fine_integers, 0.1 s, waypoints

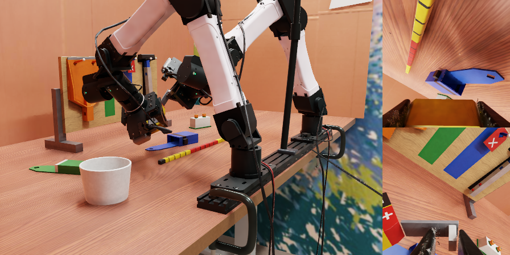R 318 62 166, 93 -28 -23, -5 -74 67, 21. L 313 151 83, -9 -71 -70, 85 32 -43, 52. Camera -320 965 277, 53 -83 -19, -84 -54 0
31838,6174,16648,20122,4860,14147,2108,31257,15110,8255,13282,22878,-10239,5176

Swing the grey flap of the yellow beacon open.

29856,6631,17244,20463,4132,14662,2160,31319,15343,7987,13422,22902,-10138,1033
